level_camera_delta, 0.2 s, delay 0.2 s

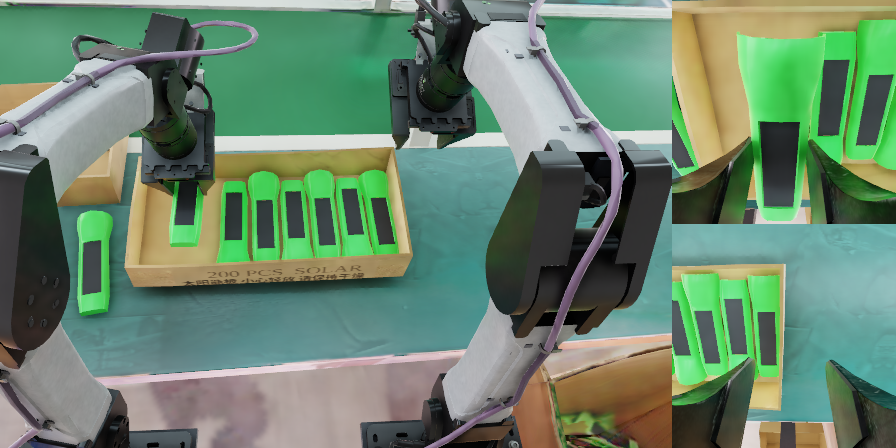R 169 530 520, -4 89 45, 100 0 9, 57. L -156 594 462, 1 92 38, 100 -4 6, 40. Camera 718, 8 82 57, 100 -9 0

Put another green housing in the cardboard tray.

R500500500500500500501 L494506502501496503488
